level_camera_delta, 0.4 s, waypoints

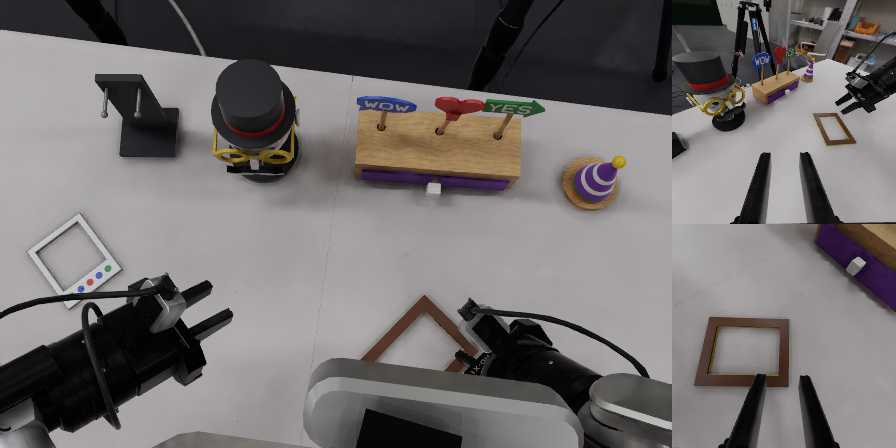R 184 886 58, -41 81 43, 72 0 70, 33. L -142 768 97, 73 44 52, 62 -11 -78, 28. Camera 934, 0 97 24, 100 0 0

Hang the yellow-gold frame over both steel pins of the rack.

R485534517499499500501 L500500500500500500501
